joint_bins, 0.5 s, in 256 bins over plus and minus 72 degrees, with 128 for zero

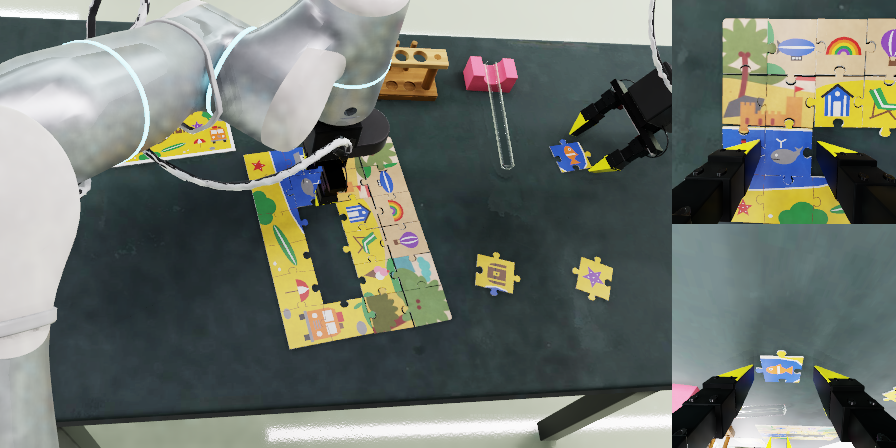R joints 14 -50 -30 67 11 18 71, 746 -373 26, -10 49 -87, -98 -20 0, 66. L joints -15 -63 12 71 41 30 45, 675 75 22, 1 0 -100, -98 -18 -1, 57. Camera 145 206 850, 48 -16 -86, -7 -99 15

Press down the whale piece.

128 128 128 128 128 128 128 202 128 128 128 128 128 127 129 48
